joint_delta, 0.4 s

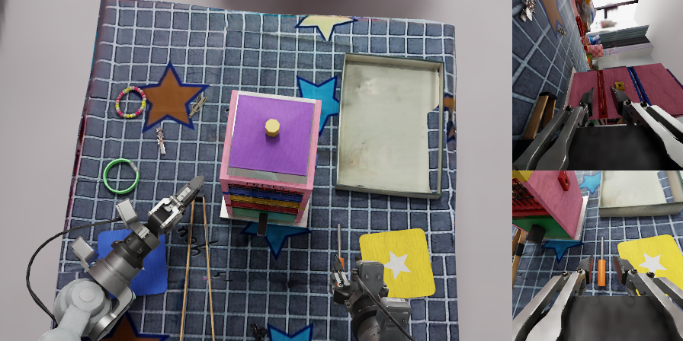R joints -101 46 4 132 50 -17 42, 277 -158 58, 64 11 -76, 2 -99 -13, 39. L joints 87 -62 -18 -94 -97 20 30, 402 118 102, 77 -64 -4, 0 -6 100, 30. Camera 137 3 1155, 27 1 -96, 4 -100 0

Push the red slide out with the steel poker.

R500500500500500500500499 L490485509529491509526499
